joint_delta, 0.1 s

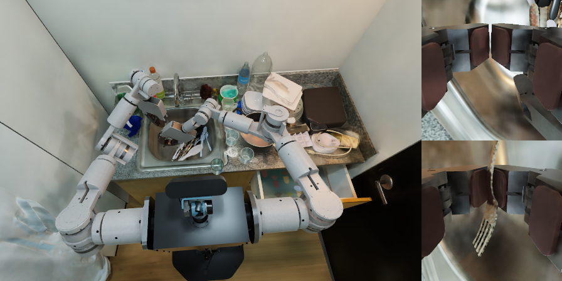R joints -9 104 1 -45 91 52 68, 538 227 327, 18 55 -82, -19 -80 -57, 18. L joints -155 -95 133 -65 -40 113 -18, 632 238 388, 5 -3 -100, -49 -87 0, 16. Camera -114 -25 1571, 46 -3 -89, -7 -100 0

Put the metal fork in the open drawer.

R506519516542518537464499 L501498500502501502499501
